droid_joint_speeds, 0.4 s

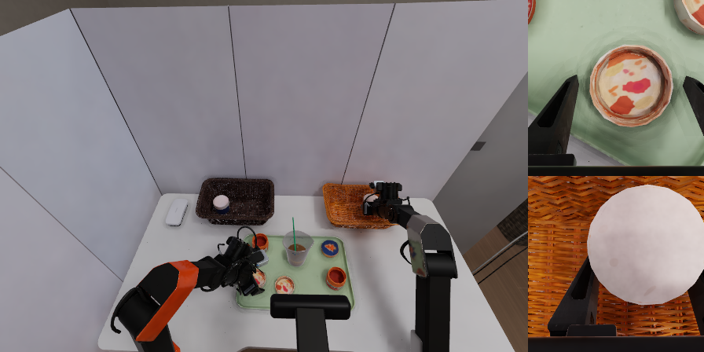R joints -1 132 -98 10 1 0, 569 -334 37, 68 0 -73, 0 -100 1, 60. L joints -33 99 -45 4 -12 25, 265 116 24, 26 -44 -86, -86 -50 0, 84. Camera -76 57 858, 70 4 -71, 4 -100 -2

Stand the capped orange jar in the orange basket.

[0.00, 0.00, 0.01, 0.00, 0.00, 0.00, 0.50, 0.00, 0.00, 0.00, 0.00, 0.00, 0.00, 0.14]
